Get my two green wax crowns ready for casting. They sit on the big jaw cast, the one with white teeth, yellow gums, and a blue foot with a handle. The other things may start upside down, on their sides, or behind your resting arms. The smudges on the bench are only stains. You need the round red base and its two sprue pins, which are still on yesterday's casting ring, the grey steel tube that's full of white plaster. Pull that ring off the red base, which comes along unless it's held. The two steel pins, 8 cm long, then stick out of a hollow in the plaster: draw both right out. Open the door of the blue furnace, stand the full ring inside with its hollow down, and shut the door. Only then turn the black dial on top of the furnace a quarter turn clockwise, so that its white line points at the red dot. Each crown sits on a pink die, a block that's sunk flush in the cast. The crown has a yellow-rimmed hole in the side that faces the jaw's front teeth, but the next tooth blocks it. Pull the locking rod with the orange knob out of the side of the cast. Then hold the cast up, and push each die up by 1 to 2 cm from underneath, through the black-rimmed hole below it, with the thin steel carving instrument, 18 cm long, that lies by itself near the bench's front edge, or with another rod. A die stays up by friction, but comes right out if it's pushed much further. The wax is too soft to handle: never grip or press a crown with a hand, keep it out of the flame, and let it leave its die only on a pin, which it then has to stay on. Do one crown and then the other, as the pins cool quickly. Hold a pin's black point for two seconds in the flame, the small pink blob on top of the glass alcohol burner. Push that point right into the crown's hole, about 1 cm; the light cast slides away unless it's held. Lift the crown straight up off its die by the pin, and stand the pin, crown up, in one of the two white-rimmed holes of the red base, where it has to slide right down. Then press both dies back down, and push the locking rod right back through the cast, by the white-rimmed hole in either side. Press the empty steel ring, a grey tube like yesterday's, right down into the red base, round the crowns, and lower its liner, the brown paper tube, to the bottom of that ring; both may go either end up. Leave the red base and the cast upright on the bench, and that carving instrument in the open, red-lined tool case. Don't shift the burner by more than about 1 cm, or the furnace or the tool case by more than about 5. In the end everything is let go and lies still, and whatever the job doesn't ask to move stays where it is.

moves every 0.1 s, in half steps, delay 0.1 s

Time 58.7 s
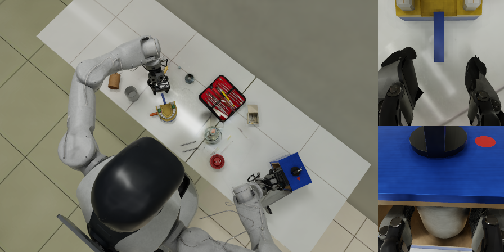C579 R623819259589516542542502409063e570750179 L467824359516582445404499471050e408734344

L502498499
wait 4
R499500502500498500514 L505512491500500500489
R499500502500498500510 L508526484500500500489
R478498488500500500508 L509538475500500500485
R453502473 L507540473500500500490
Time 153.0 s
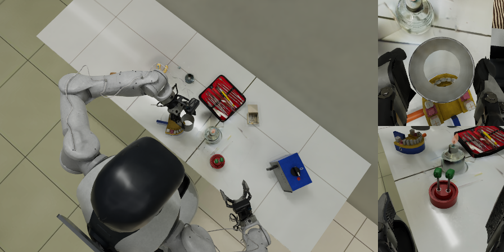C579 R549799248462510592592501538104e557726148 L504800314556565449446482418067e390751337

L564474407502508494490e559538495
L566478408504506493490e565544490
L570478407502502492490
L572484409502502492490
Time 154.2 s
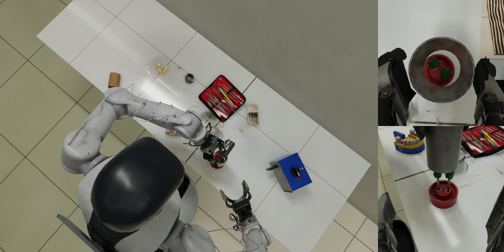C579 R549799248462510592592501538104e557726148 L539797274560564451443490418067e427766328

L502494501
L502494501
L502494501
L502494501
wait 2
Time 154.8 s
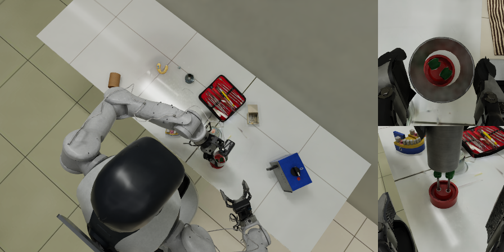C579 R549799248462510592592501538104e557726148 L539796274560563451443490418067e427766328

hold
L502512501
L502526501
L499548498
L498556493
L498560491
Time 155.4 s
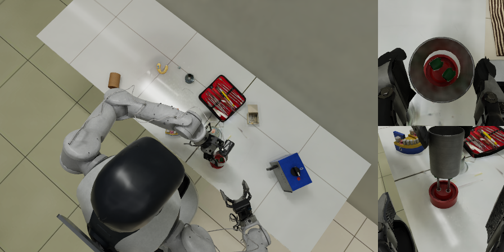C579 R549799248462510592592501538104e557726148 L540802274561563451443491418067e426768327

L498554491
L498538493
L500530494
L502528494
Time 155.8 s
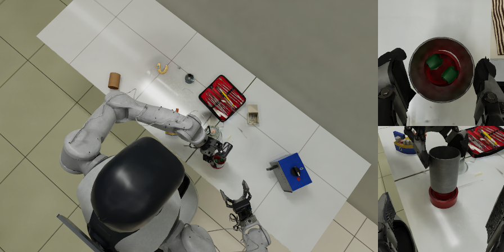C579 R549799248462510592592501538104e557726148 L540811273560563451443491418067e426770325

L500526494
L499522498
L499518498
L499514498
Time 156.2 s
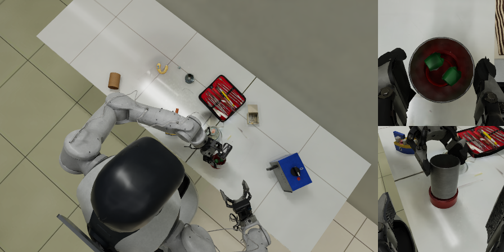C579 R549799248462510592592501538104e557726148 L540815273560563451443490418067e426772324

L498508499
L497506505
L496506507
L497508510
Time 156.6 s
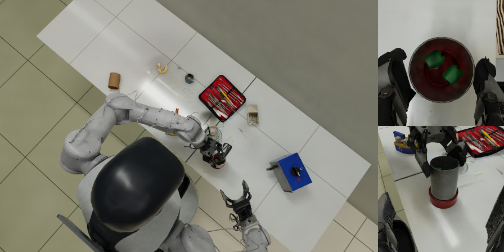C579 R549799248462510592592501538104e557726148 L540816273560563451443490418067e426772324

L498506506504500501490
L498506506
L499506502508500502490
L499508502510500503490
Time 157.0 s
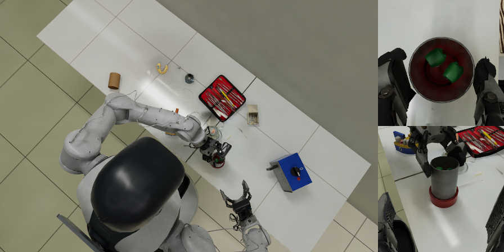C579 R549799248462510592592501538104e557726148 L540817274560564451443491418067e425772324

L501504498506500500490
hold
hold
hold
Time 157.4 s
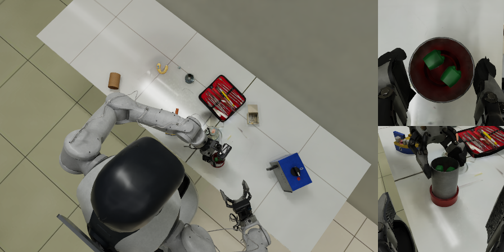C579 R549799248462510592592501538104e557726148 L540818274560566454443494418067e426771324

hold
L499504498508500502490
L500506494515500504490
L500508494512502503490
L499510498506502502490
L498510499
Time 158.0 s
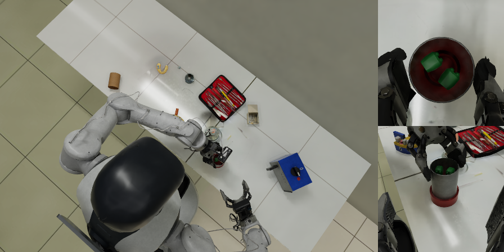C579 R549799248462510592592501538104e557726148 L540818273559569459444499417067e428771324

L498508501
L498508501
L498508501
L498508501
L497508503
L497508503
L497508503
L497508503
L497508503
L497508503
L497508503
L497508503
L497508503501500502526
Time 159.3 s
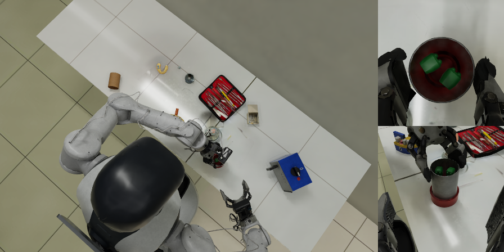C579 R549799248462510592592501538104e557726148 L540818273559569459443500418067e428771324

L495508503501500502526
L497506503501500502521
L499500502500500500505
hold
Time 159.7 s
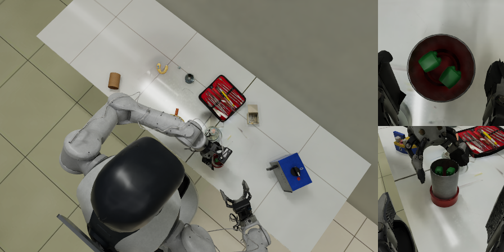C579 R549799248462510592592501538104e557726148 L540819273559570459443500418091e428771324

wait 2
L482480514
L467460524
L456454532508514510500
L452454531516528519500
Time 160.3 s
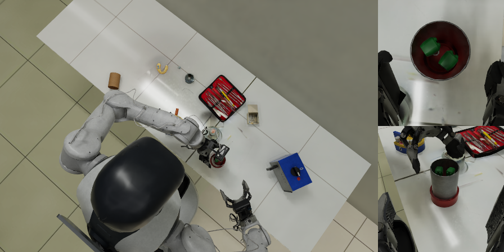C579 R549799248462510592592501538104e557726148 L534815276556571458441498419091e425769327

L455462538525534523500
L452476539532538529500
L452488541537538531500
L451492545540536529500
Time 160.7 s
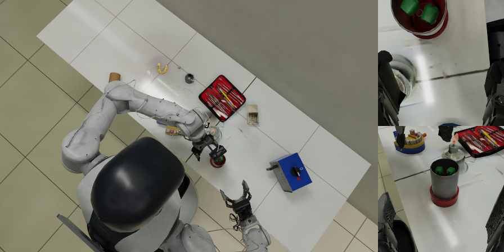C579 R549799248462510592592501538104e557726148 L523810282529588461423497437091e430757333

L444500547540536527500
L441506551543536524500e535422516
L435512557546536523505e526420517
L429514566550536522505
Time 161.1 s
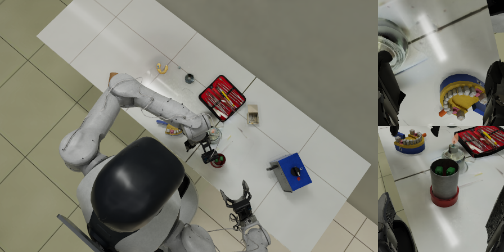C579 R549799248462510592592501538104e557726148 L510811292503599485409497458092e438745336

L420518568547532517500
L416522567546532514500
L410522573543528511500e483438518
L408520573537524508500
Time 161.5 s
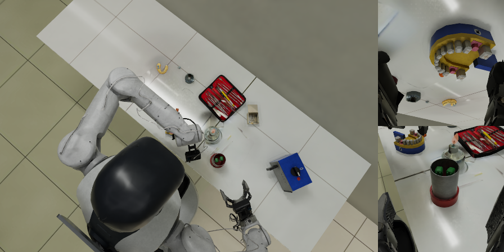C579 R549799248462510592592501538104e557726148 L494815306492598520402496479096e438734338

L404520572532520504500
L404520566528518503500e449472520
L401518563522514504505e443470518
L401514563520512503505
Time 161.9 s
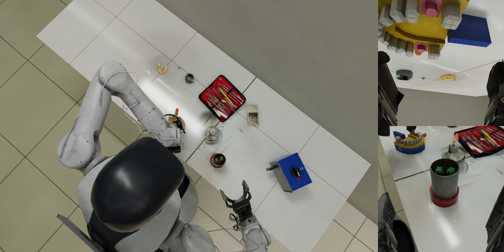C579 R549799248462510592592501538104e557726148 L476819320495590542400498493097e428728342

L397512560518510503500
L396512557514510502500
L394510557512508501500e414466504
L391510554510504501500e414460496
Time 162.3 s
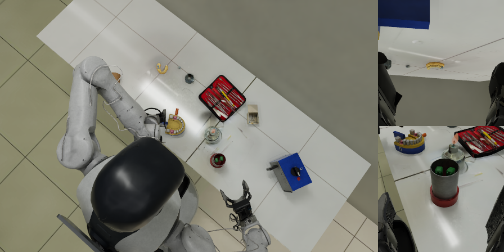C579 R549799248462510592592501538104e557726148 L456822333499584554400498501100e410725345

L394504557510504501500
L391504554508504502500
L391502552508502500500
L389502551508500500500
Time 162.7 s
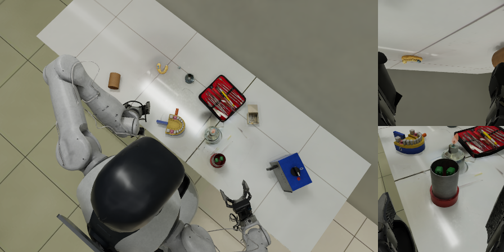C579 R549799248462510592592501538104e557726148 L436823345504580560400499507100e388718341

L389502551506500502500e390462440
L389500553504498499500e440438453
L398494556507500498500
L398492558508502500500
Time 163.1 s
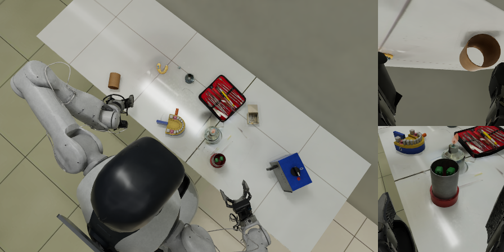C579 R549799248462510592592501538104e557726148 L415824354506578562400501508100e371710332

L421496549507502504500
L446502533505500503500
L477500517e517490507
L492498506e515494506
